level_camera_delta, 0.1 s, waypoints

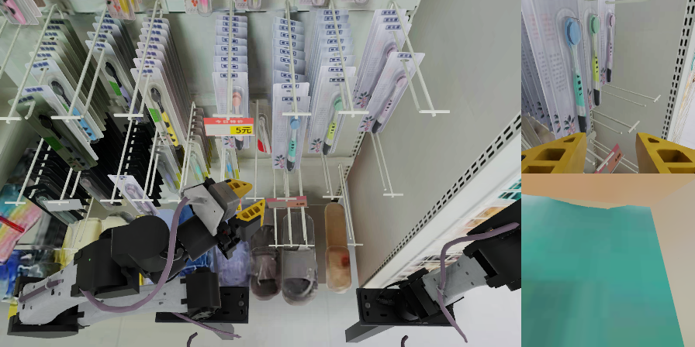R 594 582 412, 2 56 83, 100 2 -4, 94. L -23 530 257, 78 5 62, 62 2 -78, 30. Camera 1371, -2 87 49, 100 2 0

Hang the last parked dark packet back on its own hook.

R500500500500500500501 L436493495503478496501
